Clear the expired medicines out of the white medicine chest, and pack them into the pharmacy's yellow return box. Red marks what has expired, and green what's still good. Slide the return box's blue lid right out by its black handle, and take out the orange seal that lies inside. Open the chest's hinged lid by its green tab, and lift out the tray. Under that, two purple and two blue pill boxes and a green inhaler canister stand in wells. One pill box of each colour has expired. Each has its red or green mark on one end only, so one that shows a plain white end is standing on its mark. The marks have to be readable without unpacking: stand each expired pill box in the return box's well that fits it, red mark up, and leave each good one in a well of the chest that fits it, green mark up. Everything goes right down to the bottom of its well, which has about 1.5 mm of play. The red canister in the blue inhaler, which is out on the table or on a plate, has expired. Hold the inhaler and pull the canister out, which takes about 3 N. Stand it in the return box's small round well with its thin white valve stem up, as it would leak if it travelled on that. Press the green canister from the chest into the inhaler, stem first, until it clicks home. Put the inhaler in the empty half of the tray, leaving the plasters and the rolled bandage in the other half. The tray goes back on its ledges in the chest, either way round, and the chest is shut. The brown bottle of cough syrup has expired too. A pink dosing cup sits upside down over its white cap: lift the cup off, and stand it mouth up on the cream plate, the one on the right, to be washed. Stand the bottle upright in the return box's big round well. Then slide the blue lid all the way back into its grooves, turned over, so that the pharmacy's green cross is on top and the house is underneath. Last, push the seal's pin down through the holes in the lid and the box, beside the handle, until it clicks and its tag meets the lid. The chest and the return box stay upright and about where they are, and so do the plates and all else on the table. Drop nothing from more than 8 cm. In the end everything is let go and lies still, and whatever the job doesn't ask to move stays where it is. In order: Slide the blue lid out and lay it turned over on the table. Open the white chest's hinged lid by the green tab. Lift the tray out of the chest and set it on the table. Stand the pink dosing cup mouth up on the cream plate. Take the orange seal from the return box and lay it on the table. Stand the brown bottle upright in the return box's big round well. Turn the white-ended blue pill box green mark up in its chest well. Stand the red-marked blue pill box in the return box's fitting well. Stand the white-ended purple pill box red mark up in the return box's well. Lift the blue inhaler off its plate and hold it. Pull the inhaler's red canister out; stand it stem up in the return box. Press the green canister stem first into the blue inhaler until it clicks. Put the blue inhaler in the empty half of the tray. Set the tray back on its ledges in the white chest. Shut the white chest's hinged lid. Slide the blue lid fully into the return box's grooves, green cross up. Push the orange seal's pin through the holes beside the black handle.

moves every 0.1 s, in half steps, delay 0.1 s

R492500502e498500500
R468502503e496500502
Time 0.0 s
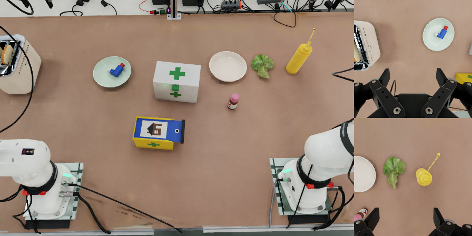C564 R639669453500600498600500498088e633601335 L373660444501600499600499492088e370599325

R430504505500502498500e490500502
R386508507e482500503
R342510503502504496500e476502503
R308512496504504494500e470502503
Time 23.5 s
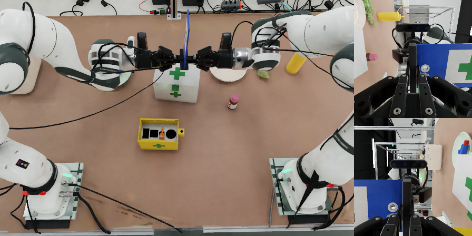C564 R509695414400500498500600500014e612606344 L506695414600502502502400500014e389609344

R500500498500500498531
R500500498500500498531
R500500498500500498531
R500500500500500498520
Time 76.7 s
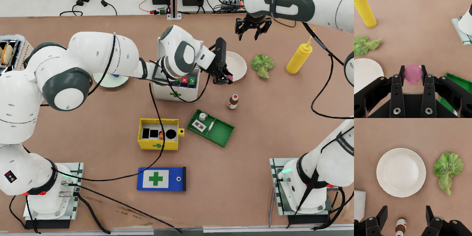C564 R576702447500600500600500502066e618603339 L555715406576565489489497401035e419630349

L450444500495504488490
L450440502495504486490
L444430508493504482490
L456442506495504486490
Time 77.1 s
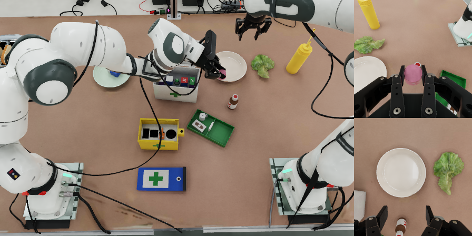C564 R576702447500600500600500502066e618603339 L548709407578561488489495401035e412624349

L450438508495502482490
L448434508495500478490
L442428509495500472490
L456442506497500478490
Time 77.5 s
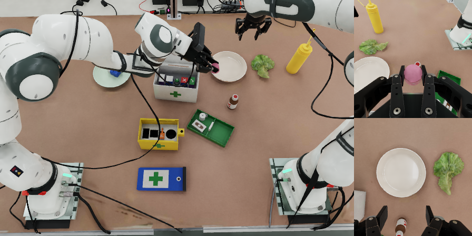C564 R576702447500600500600500502066e618603339 L540701410583555488490493401035e405618348

L450442508499498470490
L446438510500496462490
L446448508504492452490
L446458508506490448490
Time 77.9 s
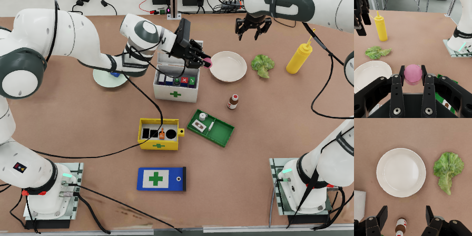C564 R576702447500600500600500502066e618603339 L531696412590542490493493401035e398613346

L454468506508488448490
L462472506510486448490
R486490489500500508500 L472470509510486454490
R473482477499500516500 L479466511510488460490
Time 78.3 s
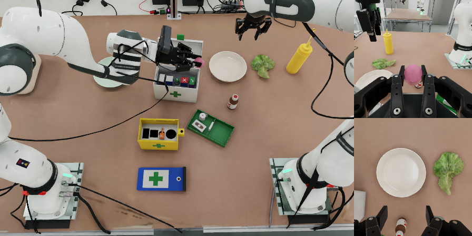C564 R576702447500600500600500502066e619603339 L523696411598521497498496400035e393611346

R452468460499500530500 L491462514469486473490
R434456443498500542500 L501458516431484481490
R443458441500500540500 L509456518427486485490
R443456433502498544500 L511454521413484486490
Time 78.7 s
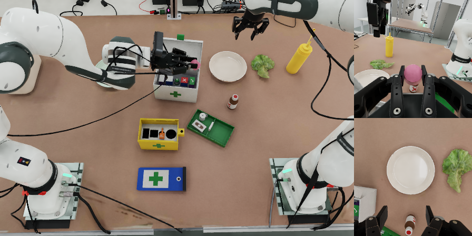C564 R569698444489599499599511500066e621602337 L521697410599514499503472404035e391611347

R439456427502498548500 L511458521400484488490
R445462432502496544500 L511460521410484488490
R443460427502496544500 L511464521406484490490
R437456425502496546500 L511466521396484489490
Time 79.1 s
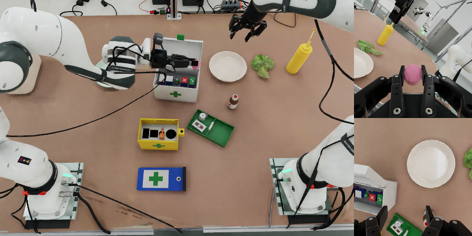C564 R561693437471596499596529500066e627600331 L521696410599513499508430429035e390611347

R445462434502498542500 L511468523410484490490
R443458431502498544500 L509470524406484492490
R441456429504498546500 L511472525396484491490
R449460436504498542500 L511472525408484492490
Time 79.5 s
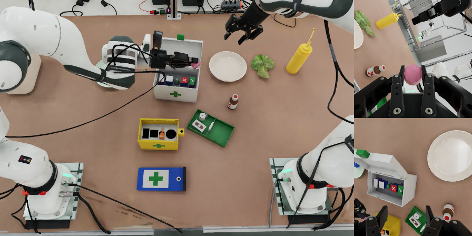C564 R552687430453589498589547500066e633599326 L521695410599512499512404475035e390611347

R447458432504500542500 L511474525404484492490
R445454430504500546500 L513474525398484492490
R453458436504500540500 L513474525410486492490
R455462438504500540500 L513474525400486492490
